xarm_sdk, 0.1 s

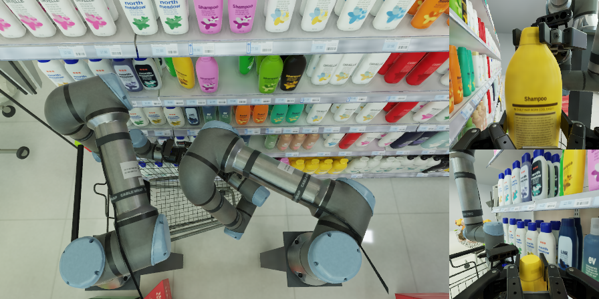R 414 56 -117, 64 77 0, 77 -64 -3, 33. L 410 53 -230, -20 -98 0, -98 20 0, 76. Camera -4 -48 948, 37 1 -93, -2 -100 -1
right.set_servo_cartesian([414.3, 56.4, -116.8, -83.3, -88.4, -46.5])
right.set_gripper_position(322)
left.set_servo_cartesian([410.5, 52.9, -229.9, -58.9, -89.8, 137.1])
left.set_gripper_position(736)

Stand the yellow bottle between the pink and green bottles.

right.set_servo_cartesian([414.3, 56.3, -116.5, -83.3, -88.4, -46.5])
right.set_gripper_position(0)
left.set_servo_cartesian([410.3, 52.8, -229.7, -55.8, -89.8, 134.0])
left.set_gripper_position(400)
